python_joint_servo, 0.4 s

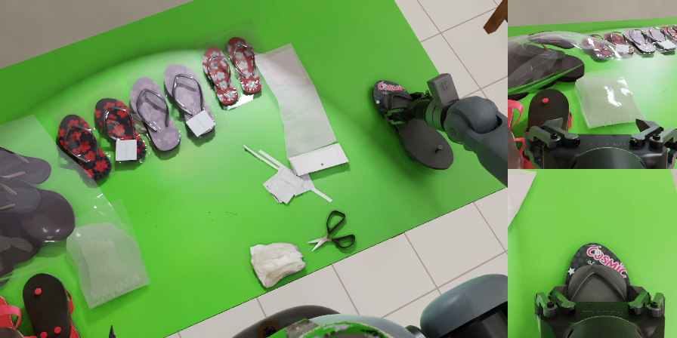R joints -66 16 12 87 73 -27 -1, 485 -528 6, 59 3 -81, 5 -100 0, 84. L joints 110 -80 -74 -135 -14 35 45, 292 337 126, 77 -21 -61, -26 -97 1, 103. Camera 120 50 1199, 29 -14 -95, -44 -90 0
right.servo_j([-1.155, 0.276, 0.209, 1.514, 1.273, -0.479, -0.011])
right.gripper.move(0.084)
left.servo_j([1.917, -1.392, -1.291, -2.355, -0.241, 0.609, 0.785])
left.gripper.move(0.103)

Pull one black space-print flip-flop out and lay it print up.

right.servo_j([-1.384, 0.030, 0.311, 1.653, 1.509, -0.302, 0.014])
right.gripper.move(0.043)
left.servo_j([1.968, -1.339, -1.275, -2.355, -0.318, 0.590, 0.704])
